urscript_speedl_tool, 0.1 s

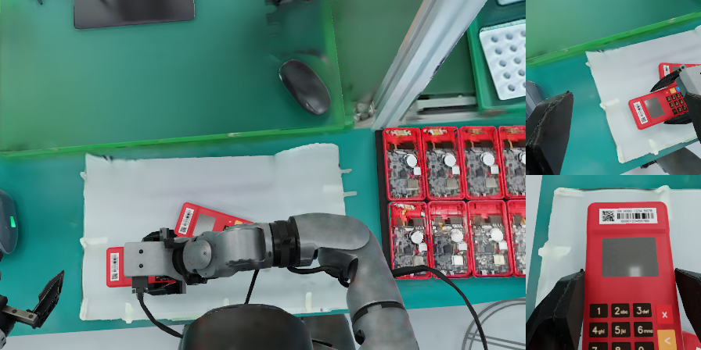R -185 894 60, -70 71 -4, -6 0 100, 63. L -293 702 42, 25 61 75, 96 -5 -28, 80. Camera 939, 0 97 23, 100 0 0

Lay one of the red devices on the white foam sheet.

speedl(in_tool([0.000, 0.004, -0.002, 0.00, 0.00, 0.00]), a=5) # right
rq_move(115) # right
speedl(in_tool([0.000, 0.000, 0.000, 0.00, 0.00, 0.00]), a=5) # left
rq_move(0) # left
